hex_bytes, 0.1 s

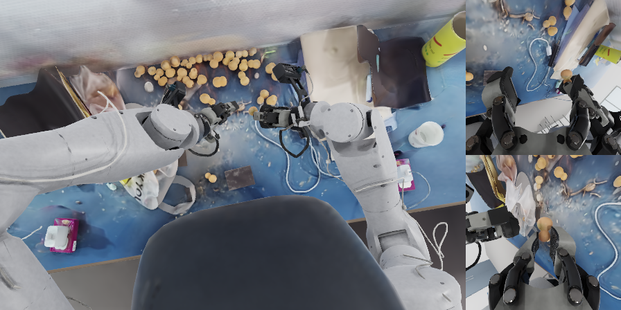R 64 803 248, -71 66 27, 71 67 22, 16. L -21 799 242, 46 80 39, 60 -60 53, 79. Camera 1009, 0 98 18, 100 0 0

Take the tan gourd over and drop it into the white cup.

80B8957AD78475778DE5283476C7BA8547FD824557
